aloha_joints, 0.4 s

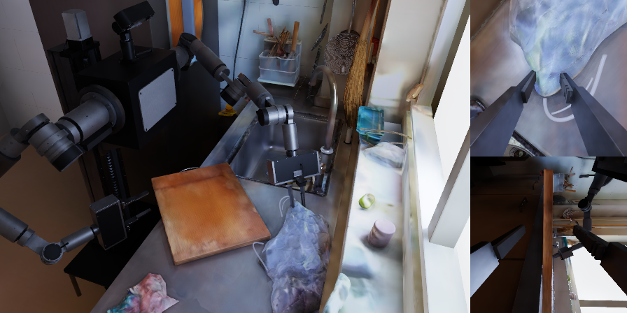R joints 44 -62 -91 -99 134 64 137, 112 -189 13, 44 90 -1, 1 1 100, 70. L joints -157 -118 150 -29 -44 66 -1, 588 -42 18, 26 -30 -92, -76 -65 -1, 31. Camera 701 -946 822, -28 78 -56, 94 34 0
[-2.739, -2.055, 2.612, -0.503, -0.761, 1.152, -0.021, 0.33, 0.767, -1.089, -1.591, -1.734, 2.341, 1.122, 2.400, 0.76]

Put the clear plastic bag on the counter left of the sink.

[-2.729, -2.021, 2.538, -0.682, -0.784, 1.277, -0.079, 0.22, 0.767, -1.089, -1.591, -1.734, 2.341, 1.122, 2.400, 0.76]
